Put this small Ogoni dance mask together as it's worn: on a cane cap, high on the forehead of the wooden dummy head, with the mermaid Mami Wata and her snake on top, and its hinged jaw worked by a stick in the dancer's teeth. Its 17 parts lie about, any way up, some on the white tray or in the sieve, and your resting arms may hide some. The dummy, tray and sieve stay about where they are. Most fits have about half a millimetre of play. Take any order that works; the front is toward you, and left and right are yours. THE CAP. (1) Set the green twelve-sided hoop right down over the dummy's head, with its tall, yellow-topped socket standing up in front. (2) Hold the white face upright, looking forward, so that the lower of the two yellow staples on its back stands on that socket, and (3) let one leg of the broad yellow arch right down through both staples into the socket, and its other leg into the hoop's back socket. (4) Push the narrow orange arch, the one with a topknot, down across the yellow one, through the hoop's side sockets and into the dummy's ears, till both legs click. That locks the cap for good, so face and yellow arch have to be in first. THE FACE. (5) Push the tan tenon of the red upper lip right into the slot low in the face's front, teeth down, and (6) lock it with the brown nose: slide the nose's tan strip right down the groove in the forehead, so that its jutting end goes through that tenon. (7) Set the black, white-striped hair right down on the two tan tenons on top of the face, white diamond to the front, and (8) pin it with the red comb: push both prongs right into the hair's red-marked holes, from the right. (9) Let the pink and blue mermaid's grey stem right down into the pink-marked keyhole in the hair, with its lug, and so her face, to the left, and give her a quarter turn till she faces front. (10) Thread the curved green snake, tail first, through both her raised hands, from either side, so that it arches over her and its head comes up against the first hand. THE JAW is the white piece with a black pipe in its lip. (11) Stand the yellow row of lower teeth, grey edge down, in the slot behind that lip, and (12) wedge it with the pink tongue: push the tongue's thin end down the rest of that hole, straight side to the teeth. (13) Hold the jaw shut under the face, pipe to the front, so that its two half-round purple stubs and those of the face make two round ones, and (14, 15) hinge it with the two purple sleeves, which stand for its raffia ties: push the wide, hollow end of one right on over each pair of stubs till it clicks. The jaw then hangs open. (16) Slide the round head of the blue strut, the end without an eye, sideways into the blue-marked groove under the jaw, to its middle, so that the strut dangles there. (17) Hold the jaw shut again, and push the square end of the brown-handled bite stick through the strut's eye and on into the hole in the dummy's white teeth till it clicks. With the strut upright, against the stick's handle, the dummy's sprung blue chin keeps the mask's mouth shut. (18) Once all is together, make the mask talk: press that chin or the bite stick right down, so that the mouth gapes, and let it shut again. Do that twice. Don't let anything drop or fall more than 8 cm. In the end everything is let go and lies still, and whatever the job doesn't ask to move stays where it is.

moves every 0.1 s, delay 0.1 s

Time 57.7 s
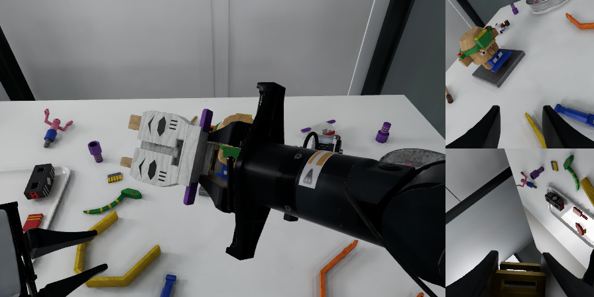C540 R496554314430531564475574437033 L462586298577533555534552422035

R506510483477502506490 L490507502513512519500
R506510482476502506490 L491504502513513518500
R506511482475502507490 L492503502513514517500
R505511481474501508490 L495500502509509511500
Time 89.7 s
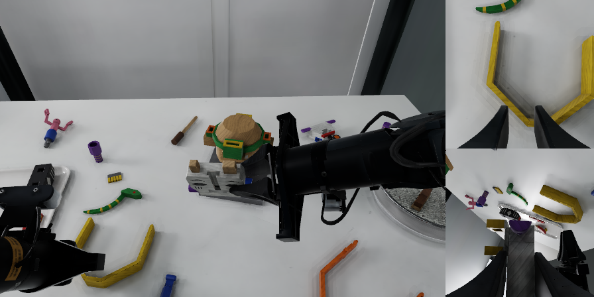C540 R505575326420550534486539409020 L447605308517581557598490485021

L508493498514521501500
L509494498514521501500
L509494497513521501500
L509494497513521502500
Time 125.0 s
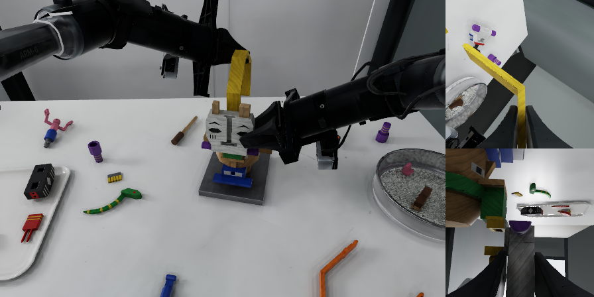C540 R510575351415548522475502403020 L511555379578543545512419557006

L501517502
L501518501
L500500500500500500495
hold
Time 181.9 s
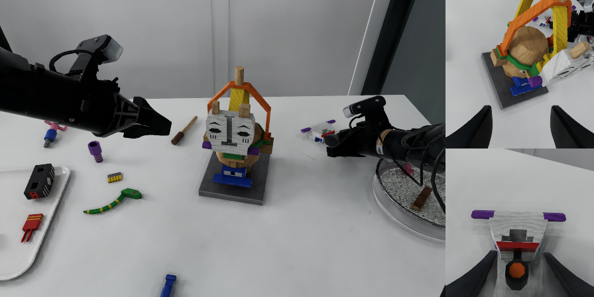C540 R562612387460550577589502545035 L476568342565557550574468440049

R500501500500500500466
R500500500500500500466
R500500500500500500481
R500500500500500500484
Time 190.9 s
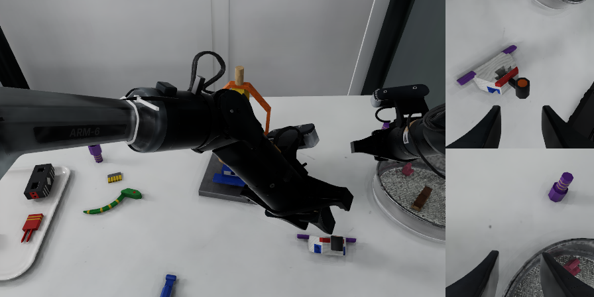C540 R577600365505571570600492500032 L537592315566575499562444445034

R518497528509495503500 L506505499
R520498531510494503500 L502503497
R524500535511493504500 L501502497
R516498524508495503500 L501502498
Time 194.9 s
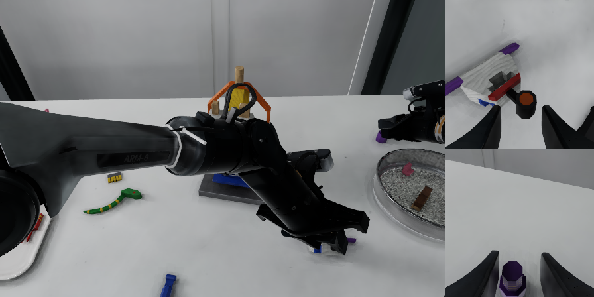C540 R593607394470549582594503533032 L543602312564577497564445446034

R496511506 L508501503502499498500
R497511503 L506500504
R498510501 L505498504
R499509500 L503497504
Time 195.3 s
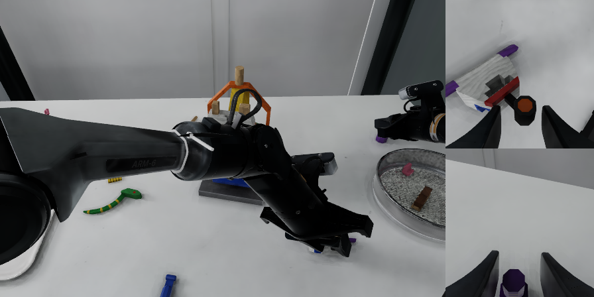C540 R593608396469549582594503533032 L544603312564577498563445446034

R499508500 L503497504
R499508500 L503497504
R499509500 L503497504
R499507500 L503497503
R499504500 L502498502
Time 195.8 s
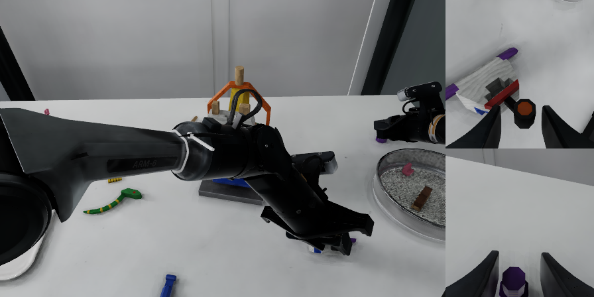C540 R593609395470550581594503533032 L545603313565576499563445446034

R499502500500500500468 L501499501500500499466
R500500500500500500468 L500500500500500500466
R500500500500500500483 L500500500500500500481
R500500500500500500486 L499501500500500501484
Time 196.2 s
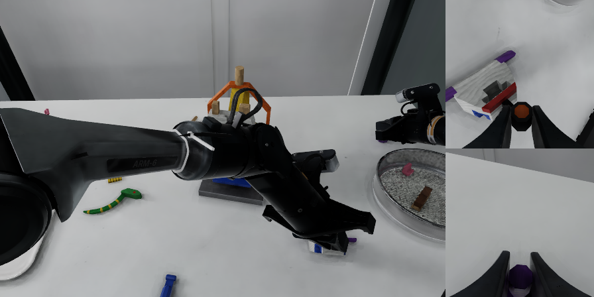C540 R592610395470551581594503534015 L545603313566575499563445445017

R500500500500500500486 L499500500500500500484
R500500500500500500486 L499500500500500500484
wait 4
R499491500501501502490 L499492501503499501490
R499483499501502505490 L498484502506499502490
R494476496501504512490 L491479504513497504490
R488471492501505518490 L485475504518496505490
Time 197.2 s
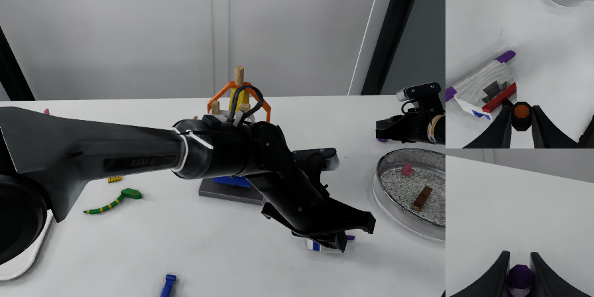C540 R592608396470550581595505532015 L544601314564577502564448444017

R480473486500505521490 L473477505521496506490
R475475482499504522490 L465481507521495506490
R478480484500503518490 L469487506516496505490
R475482483499502517490 L467491508515497503490
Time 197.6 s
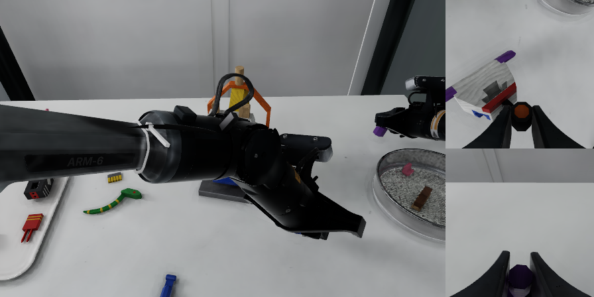C540 R586600391465544582593527525015 L534595315557579523570468436017

R473483480499502517490 L464494509516498502490
R474484479498502516490 L464495509516499502490
R472483477498502517490 L464496512518501500490
R470484475497503518490 L462496515519502499490
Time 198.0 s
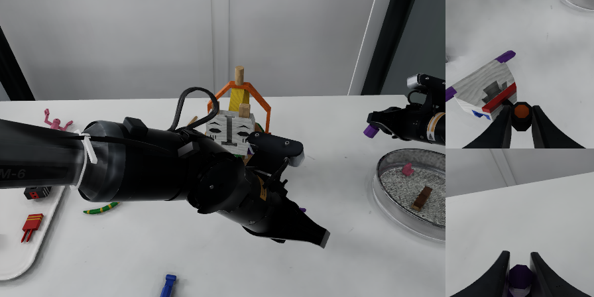C540 R579596386461542582589540522015 L524595316554577534571480433017

R472485476498502517490 L466496515517502498490
R470486475498502517490 L468497515516504497490
R469486473497502518490 L469498516517506496490
R474487476498502516490 L475498514514506496490
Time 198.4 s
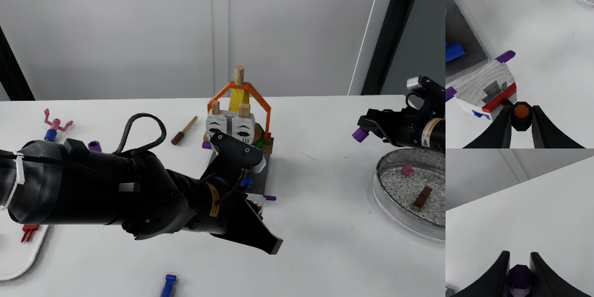C540 R570593378457539581581556516015 L511596320556569546569493428017

R472488475497502517490 L479496514514508494490
R470488473497503518490 L481495513513509493490
R475489477497503516490 L486494510510508493490
R474489476497503517490 L490491510510509491490
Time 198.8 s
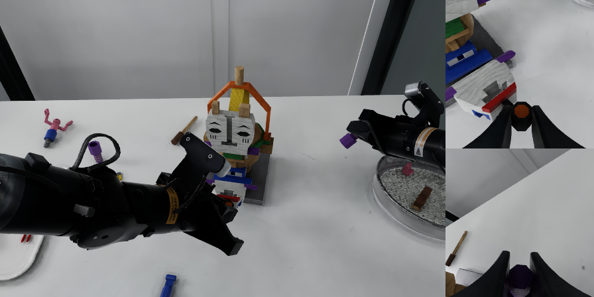C540 R560590369453535581569571509015 L502597325563559550561501421017

R472489473497503519490 L492488511510510489490
R478490478498502516490 L495489508508509490490
R475490477497502517490 L499488506505508493490
R472489474496503519490 L502484507503506495490
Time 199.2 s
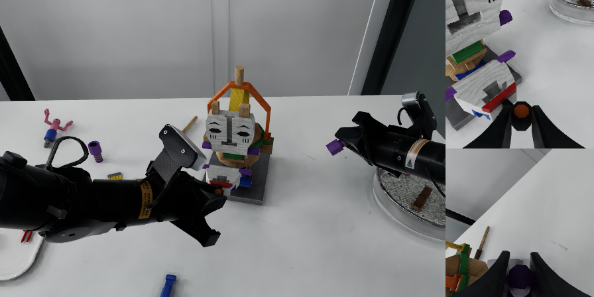C540 R553587362450531580557582503015 L500593328573547549554504416017

R480491480497503515490 L503488505501504496490
R478491480497502516490 L502490504501502497490
R475491478497503519490 L502493502
R472491475495504522490 L502495502
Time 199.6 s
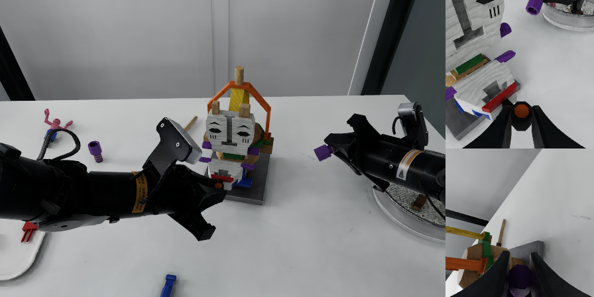C540 R547586356448528580544590497015 L500591329576545547551504414017

R469491474495503523490 L502495502
R471490478495504524490 L502495502
R473491481495504523490 L502496502
R482491488497503517490 L501497501
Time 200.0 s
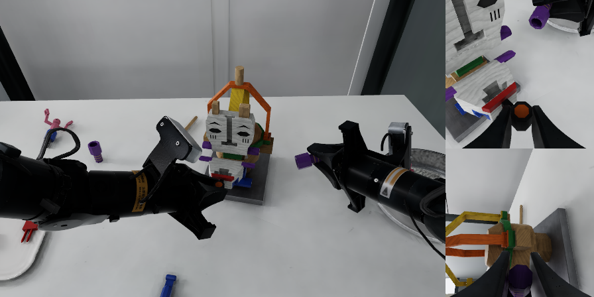C540 R537584348445522580521597488015 L500590329576544547551503414017

R485491492498503515490
R485492494499503515490
R486493494498503515490
R490496495498502511490
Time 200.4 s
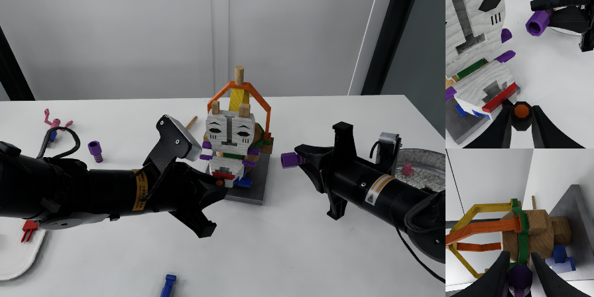C540 R532582346444516581505599484015 L500590329577544547551503414017

R493498497499502507490
R493500499499502505490
R493500499500501504490
R493499500500501504490
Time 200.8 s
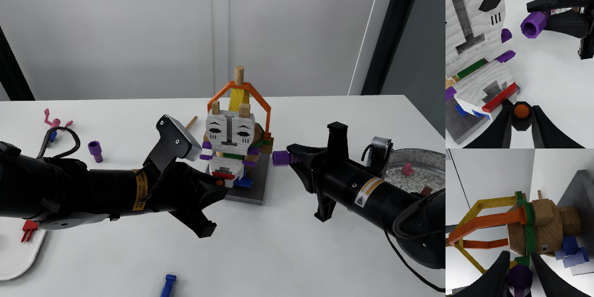C540 R529581346444514582497598482015 L500590329577544547551503414017

R493497501500501504490
R493497502500501504490
R496497502501501503490
R499498501
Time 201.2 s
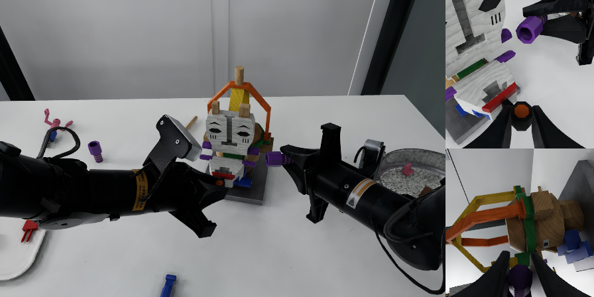C540 R526582346444513582494598480015 L500590329577544547551503414017

R501497501
R501496501
R501496501
R501496501
R500497501
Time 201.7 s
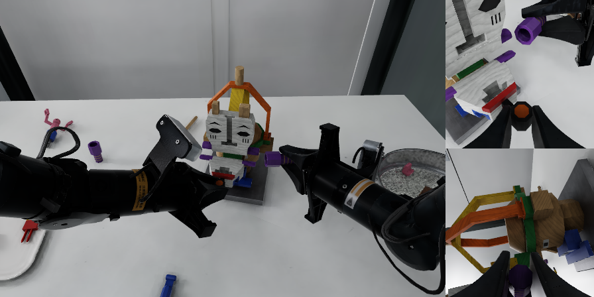C540 R526582346444513582494598481015 L500590329577544547551503414017

hold
hold
hold
hold
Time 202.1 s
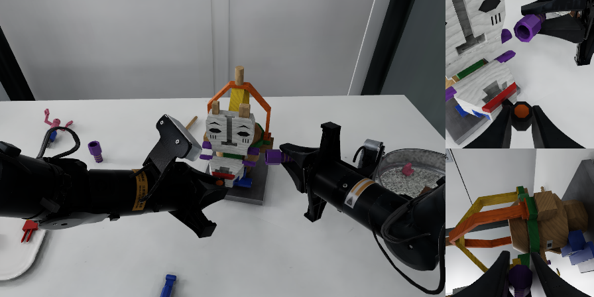C540 R526581346444511582493598481015 L500590329577544547551503414017

L500497502
L500495503
L500493504
L500493505
L499494505
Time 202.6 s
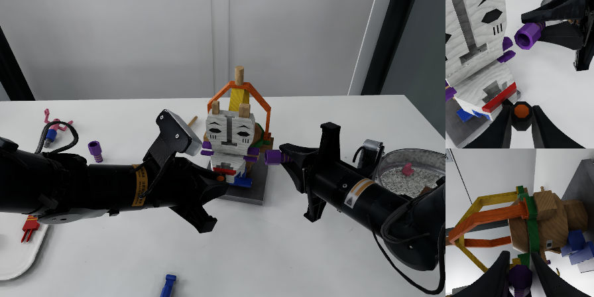C540 R526581346444511582493598481015 L501587330578543547550503414017

L499496505
L498499504
L498500503
L498500502
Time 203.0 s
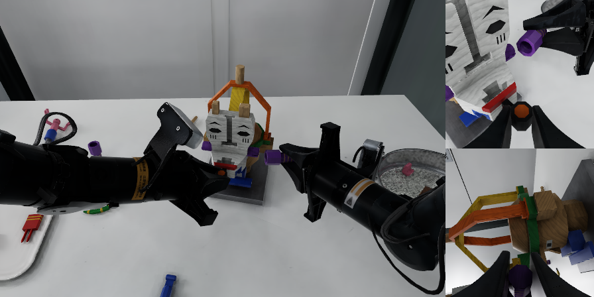C540 R526581346444511582493598482015 L501586331577543546550503414017

L498500502
L498500502
L498500502
L499500502
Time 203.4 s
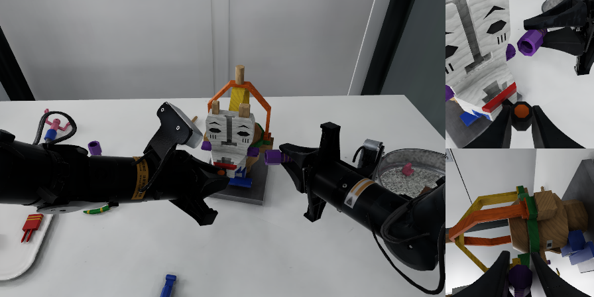C540 R526581346444511582493598482015 L501586331577543547551503414017

hold
hold
hold
hold
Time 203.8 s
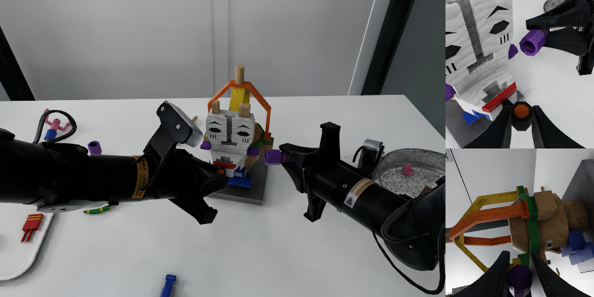C540 R526581346444511582493598482015 L501586332577544547551503414017

R498500500500501500490
R495499500
R493499500500502501490
R495500500
R496501501
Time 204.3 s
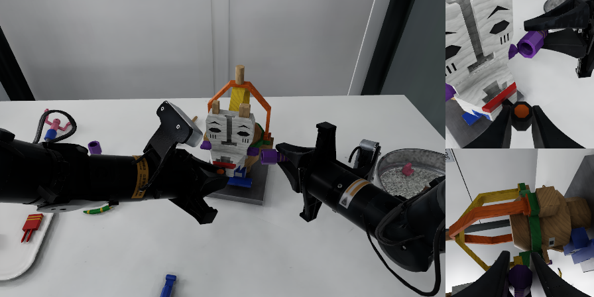C540 R524581346445511583492598482015 L501586332577544547551503414017

R496501501
R497501501
R498501501
hold
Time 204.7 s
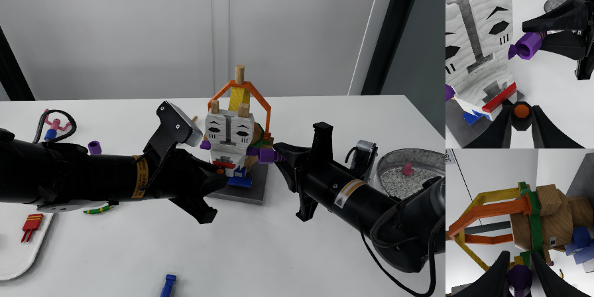C540 R523581347446510584491598482015 L501586332576544547551503414017

hold
R498501500
R497501500
R497501500
R497501500
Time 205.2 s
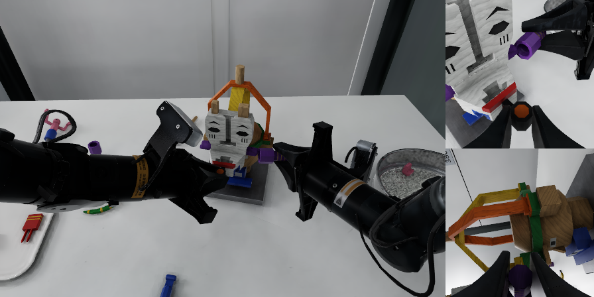C540 R523581347446510584491598482015 L501586332576544547551503414017

R496500500
R500500500
hold
hold
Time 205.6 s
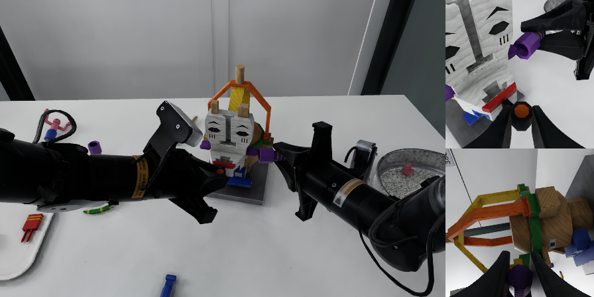C540 R524581347447511584491598482015 L501586332576544547551503414017

hold
R500500498500500500490
R500501496501501500490
R500501496
R499501496
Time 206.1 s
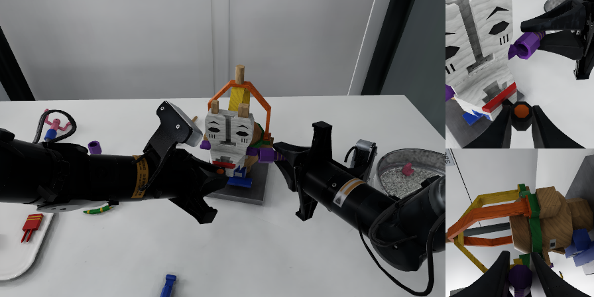C540 R524581347447511584492598482015 L501586332576544547551503414017

R500501497
R500501497
R500501497
R500501497
R500501497
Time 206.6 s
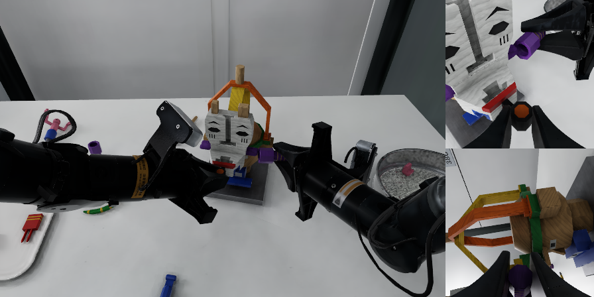C540 R523581347447510584492598483015 L501586332576544547551503414017

R500501498
R501501498
hold
hold
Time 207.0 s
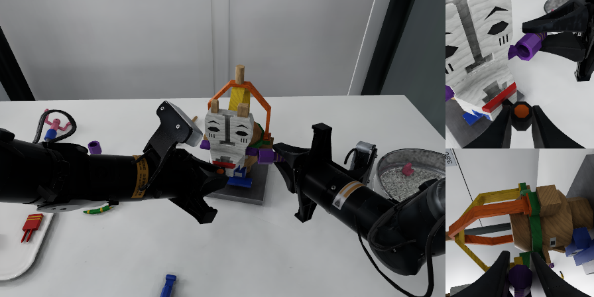C540 R523581346447510584491598483015 L501586332576544547551503414017

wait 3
R499500500499501500490
R497499500
R497500500
R497500500
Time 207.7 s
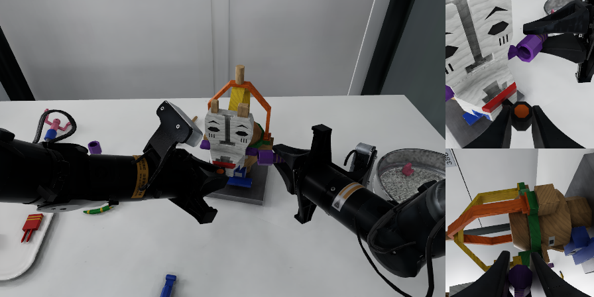C540 R523581346448510585491598483015 L501586332576544547551503414017

R498499500
R498499500
R497499500
R497499500
R497499501
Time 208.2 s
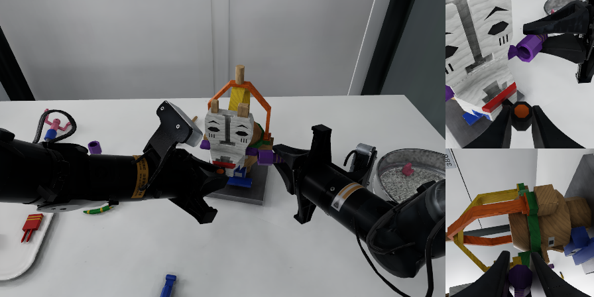C540 R523581346448511585491598482015 L501586332576544547551503414017

R496499501
R497499501
R500500500
R500500500500500500490
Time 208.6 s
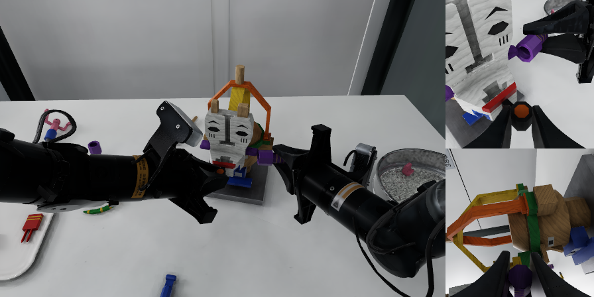C540 R523581346449511585491598482015 L501586332576544547551503414017

hold
hold
hold
R500499499500501500490
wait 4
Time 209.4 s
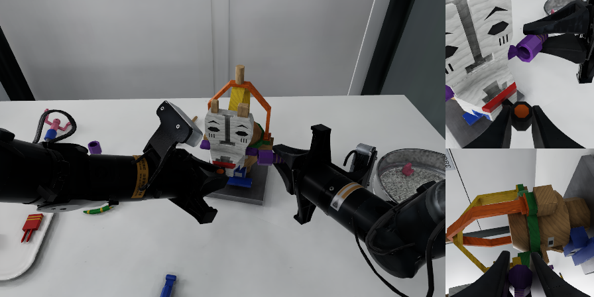C540 R523581346449511586491598482015 L501586332576544547551503414017

R499499499
R497499500
R497499500
R497499500
R497499500
